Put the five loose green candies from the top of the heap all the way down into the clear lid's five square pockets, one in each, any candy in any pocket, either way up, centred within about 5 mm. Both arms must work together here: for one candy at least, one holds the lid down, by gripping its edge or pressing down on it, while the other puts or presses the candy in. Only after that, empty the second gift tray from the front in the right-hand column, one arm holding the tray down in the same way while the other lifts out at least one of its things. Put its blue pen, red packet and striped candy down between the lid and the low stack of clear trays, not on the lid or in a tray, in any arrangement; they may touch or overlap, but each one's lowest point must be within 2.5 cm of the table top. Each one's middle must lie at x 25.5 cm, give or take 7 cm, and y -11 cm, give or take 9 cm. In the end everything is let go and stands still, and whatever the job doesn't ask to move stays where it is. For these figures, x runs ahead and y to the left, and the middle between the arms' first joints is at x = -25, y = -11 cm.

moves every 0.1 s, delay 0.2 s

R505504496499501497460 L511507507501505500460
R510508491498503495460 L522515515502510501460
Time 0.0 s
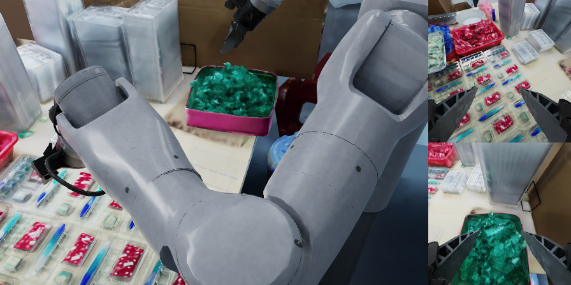C540 R511644522447584514522497598078e623577511 L438639392457581540569501573079e511583303

R511510487497503494466 L530521517502512500460
R508508489497502495485 L522515511502508500460
R507508490497502495495 L521514511502508500467
R509509488497503495500 L525517514502510500484
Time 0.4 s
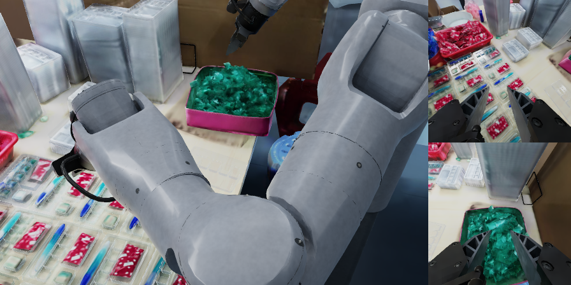C540 R514646520453587514525498597037e622577511 L444643397461579547576500565034e512583302

R511510486497503494500 L530521517502512500500
R508508490498501496500 L521515512502508500500
R507508490498501496500 L522514513502508499500
R510510489497503494500 L525516516502510500500
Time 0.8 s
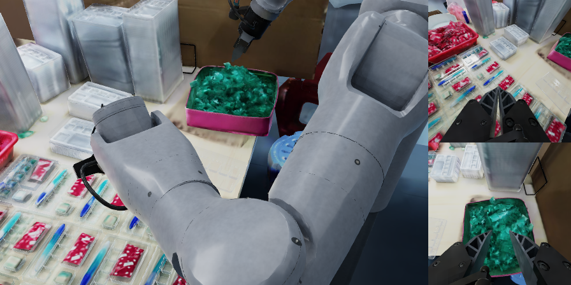C540 R519650516461591512530500595032e622579512 L454650403467577555585499553000e513583302

R511511486497503493500e495499502 L531520519503512500500e499507503
R507507490498502496500e496497502 L523514514502508500500e498504502
R505503492499502497500 L522514513502508500500
R509506492498503495500 L524515517503511501500
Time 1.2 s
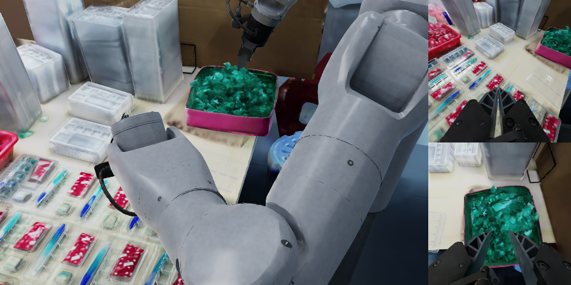C540 R523654512469594510533501594032e620579512 L462655409473575561591498542000e513585303

R511510487497503494500 L530520518503512499500
R507507490498501496500 L520514512502507499500
R507508490497501496500 L520514512502507500500
R510510489497503494500 L524516515503510501500
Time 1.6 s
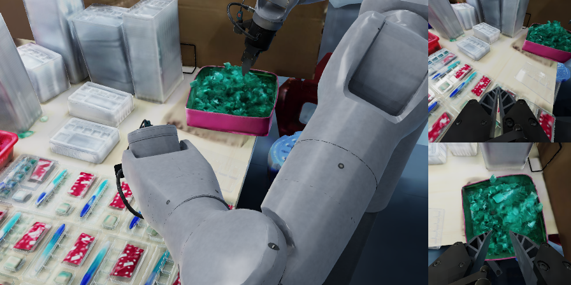C540 R527657509476597509538500593032e619580512 L472662415482572567596498528000e513590305

R511512488497504493500 L530520518503512499500
R506508491498502496500 L520515512502508499500
R506508491498502496500e495499502 L519513513502508500500
R510510490497503494500e494499502 L523516516502510501500
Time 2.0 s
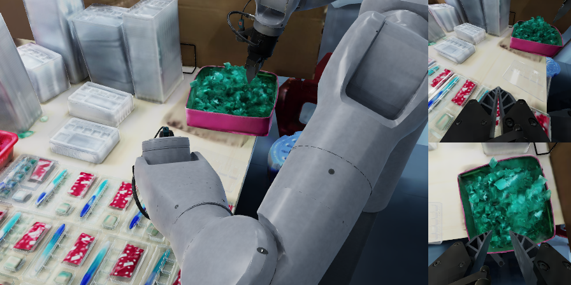C540 R531661505484598506541501591032e618582512 L481668421491570571599498514000e513595307

R510510490497503494500 L528518518503511500500
R506507493499502496500 L520513513502508500500
R505507493499502497500 L516511510502506500500
R505507493498502497500 L515510510502506500500
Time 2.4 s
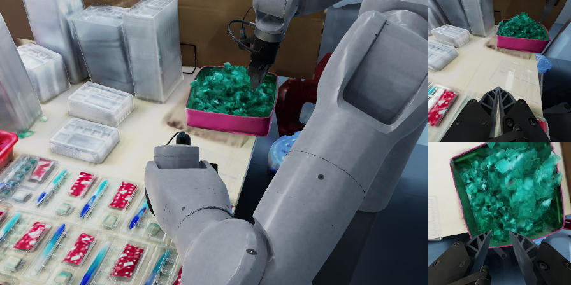C540 R534664501491600504545501590032e616582512 L489673427499567574600499502000e512600311

R506507494498502497500 L515511509501506499500
R505506495499501497500 L511508508501505500500
R504505495499501497500 L509506506501503500500
R503504495 L508505505501503500500
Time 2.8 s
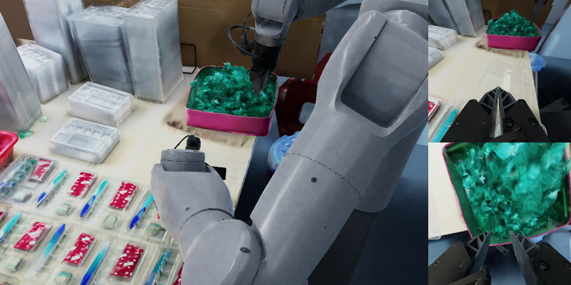C540 R536666499495600502547500588032e615583512 L495677430506566575600499493000e512603314

R502503497 L507504504
R502503498499501499500 L505504503500502500500
R503502497 L505504503
R502502497499501498500e497496502 L505503503501502500500
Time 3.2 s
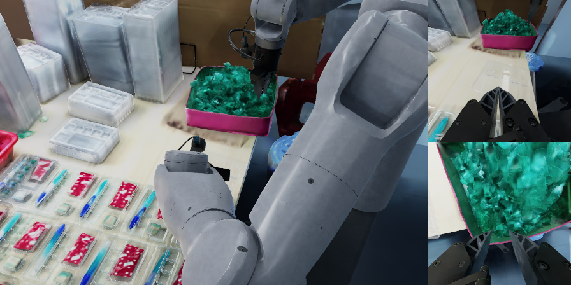C540 R538668498498600501548500588032e614584512 L498679433509565576599500489000e512605315

R503503497e496495502 L505503503
L503503502500502500500
L502502501
hold
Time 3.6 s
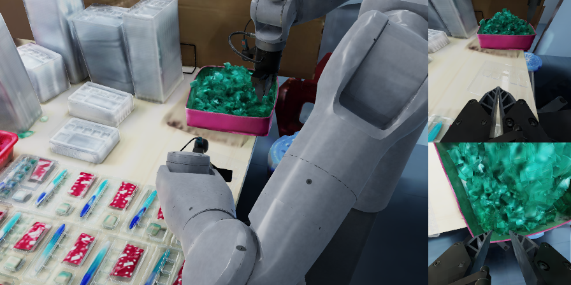C540 R539669496500600500549500587032e613583513 L500680434510564576599500486000e512606316

hold
hold
R500508500 L501504500
R500515500 L501507501
R502516499 L501507500
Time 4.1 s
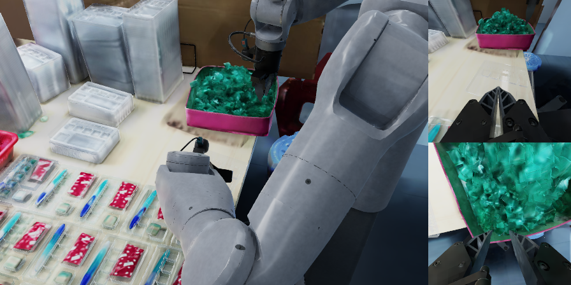C540 R539669497500600500549500587032e613583513 L500680434511564576599500486000e512607317

R501514498 L501507500
R501511498 L501507500
R501510498 L501507500
R501508499 L501505500
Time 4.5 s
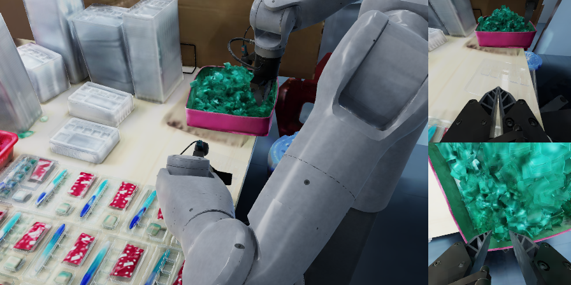C540 R539675497499600501549500587032e612585512 L500683434511564576599500486000e512608317

R500505499 L501503499
R500504498 L501504500
R500506498 L501506500
R501507499 L501506500
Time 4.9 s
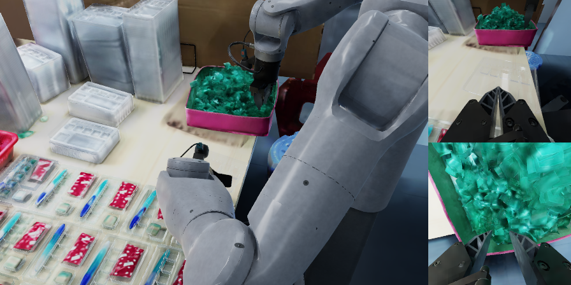C540 R539677497500600500549500587032e612586512 L500684434511564576599500486000e512608318

R501507499 L501506499
R501504500 L501504499
R502503501 L501502499
R502502501
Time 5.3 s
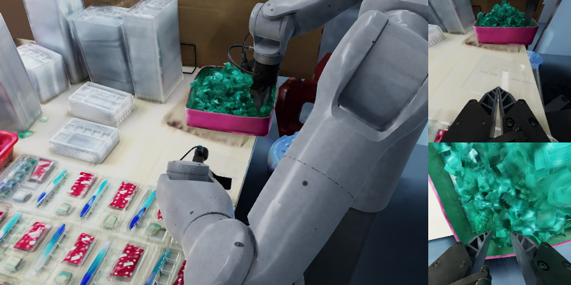C540 R538679496499600500549501587031e611587512 L500686434511564576599500486000e513609319

R501501501
R501501501
R501501501
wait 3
R501501501500501500481
R501501501500501500481
R500500499500500500488
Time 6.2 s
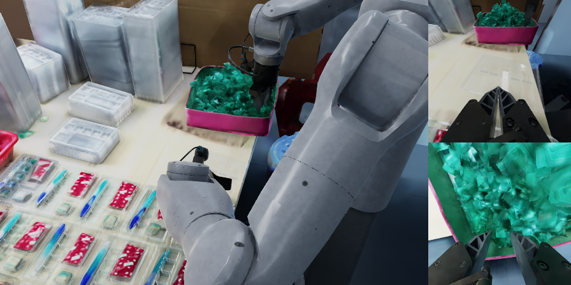C540 R539679497500600500549500587027e611587512 L500686434511564576599500486000e513609319

R499499499500500500495
R499499498499500500495
R499499498499500500495
R499499499500500500505
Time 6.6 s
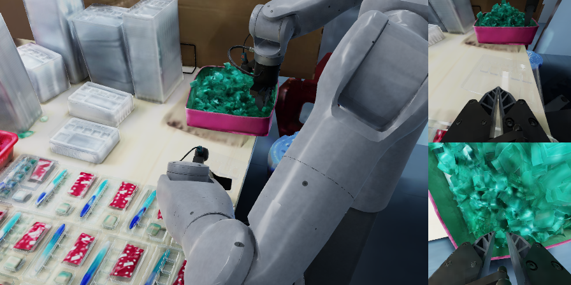C540 R539679497500600501550499587018e611587512 L500686434511564576599500485000e513609319

hold
R499479497
R498458496500499500500
R491467486
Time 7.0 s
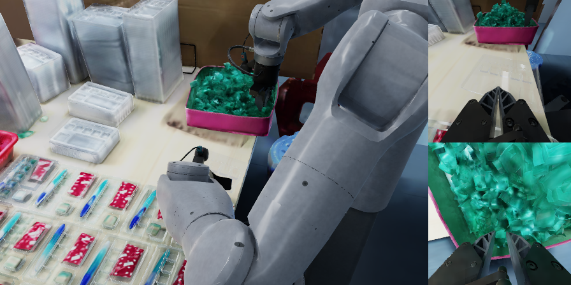C540 R539678496501600500550500587018e611587512 L500686434511564576599500485000e513609319

R488487475501498502500
R488498463
R491499474
R491499473
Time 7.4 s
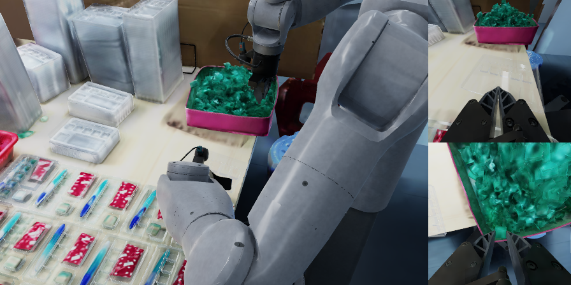C540 R537669491500600501549499587018e610585513 L500686434511564576599500485000e513609319

R490499469e477506500
R487500461499497500500e471507499
R489498475
R490498474
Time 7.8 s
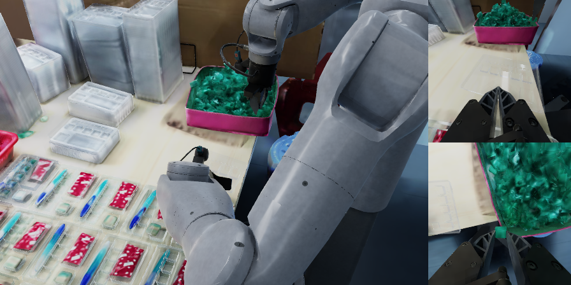C540 R533669478500600500549500587018e603589512 L500686434511564576599500485000e513609319

R490499469
R488500461e466505495
R491500472499498500500e472496499
R489498476500497500500
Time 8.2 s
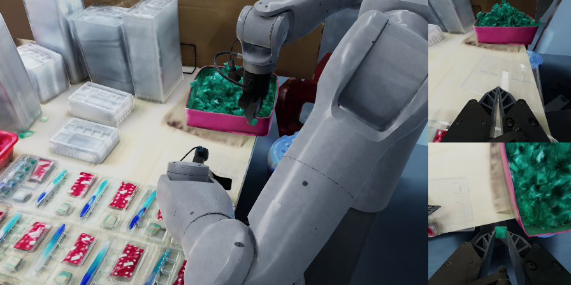C540 R529669466500600500548500588018e594593511 L500686434511564576599500485000e513609319

R487499472
R487500463500498500500
R492500473e471494494
R492503474e469490494
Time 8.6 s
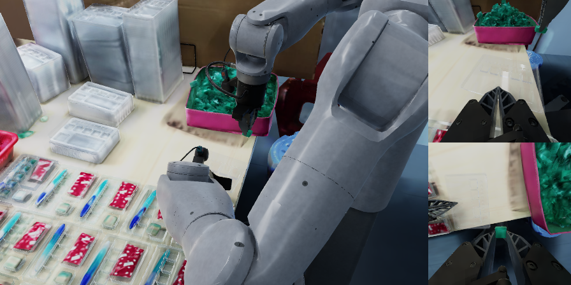C540 R525668455500600500546500589018e582593509 L500686434511564576599500485000e513609319

R488505475502498501500
R488506470
R493505477
R497511489e483490495
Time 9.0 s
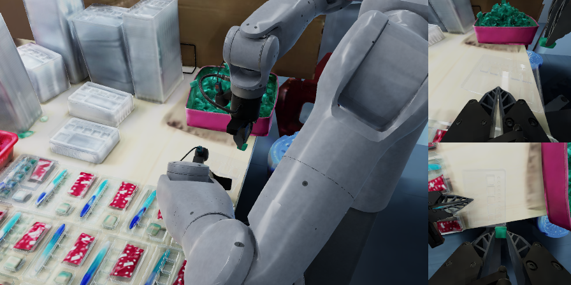C540 R522670445500600500545500589018e572593505 L500686434511564576599500485000e513609319

R500516497e487486499
R498514503501499500500
R498511501
R500510501
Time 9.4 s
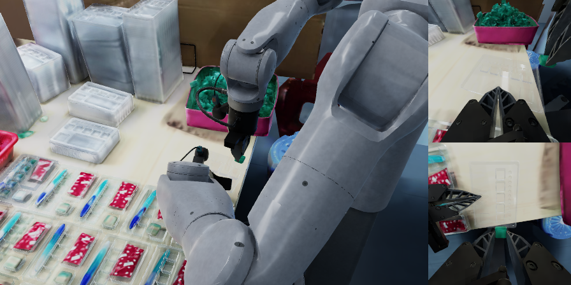C540 R520674439500600500544500590018e565592502 L500686434511564576599500485000e513609319

R501509500e493493499
R501507500e491490499
R499505502
R499505501
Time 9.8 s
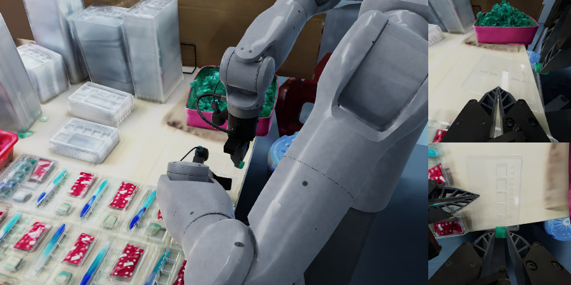C540 R520678439500600499543501590018e563591501 L500686434511564576599500485000e513609319

R500506500
R500505500
R501503500e495495499
Re496495499
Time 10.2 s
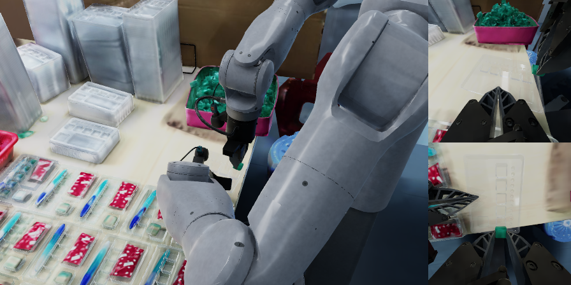C540 R520680439500600500543501590018e562590501 L500686434511564576599500485000e513609319

R499500502
hold
hold
hold
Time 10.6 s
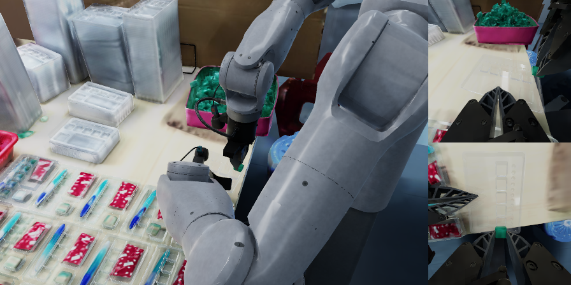C540 R520681439500600499543501590018e561589501 L500686434511564576599500485000e513609319

hold
R498505502500499500500
R496508502
R497509502
R498507501
R499505501
R500505500
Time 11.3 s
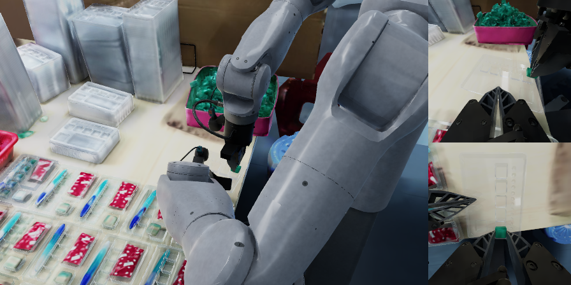C540 R518683440500600500542500591018e561590500 L500686434511564576599500485000e513609319

R500506500e496498498
R501506499e495498498
R499505501
R499504500
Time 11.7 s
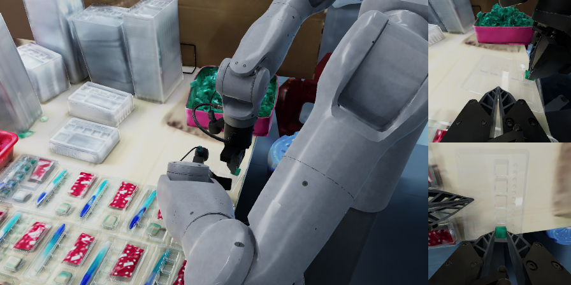C540 R518685440500600500542500591018e560590500 L500686434511564576599500485000e513609319

R500502500
hold
hold
hold
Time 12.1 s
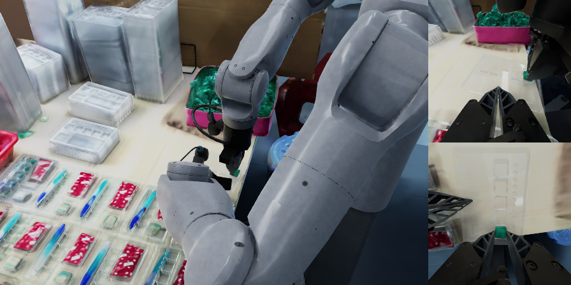C540 R518686440500600500542500591018e560590499 L500686434511564576599500485000e513609319

R501501499500500500514
R501500499500500500514
R500500500500500500509
hold
hold
